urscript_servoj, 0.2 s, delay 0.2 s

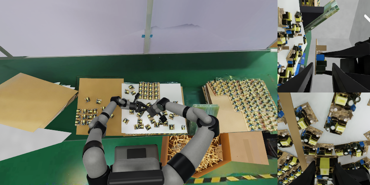R joints -78 43 -98 -98 -87 -40 -14, 383 -130 96, 19 11 -97, -61 79 -3, 23. L joints -32 9 -43 -51 67 63 -63, 405 -97 91, -19 -98 2, 1 2 100, 25. Camera 63 -5 1163, 40 -3 -91, -4 -100 1
servoj([-1.3663, 0.7514, -1.7038, -1.7074, -1.5111, -0.6900, -0.2515]) # right
rq_move(190) # right
servoj([-0.5652, 0.1513, -0.7433, -0.8916, 1.1618, 1.0936, -1.1019]) # left
rq_move(184) # left

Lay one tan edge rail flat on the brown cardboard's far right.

servoj([-1.3664, 0.7498, -1.7021, -1.7072, -1.5110, -0.6904, -0.2507]) # right
rq_move(255) # right
servoj([-0.3794, 0.4864, -0.8514, -1.3945, 1.6391, 0.8874, -0.6589]) # left
rq_move(181) # left
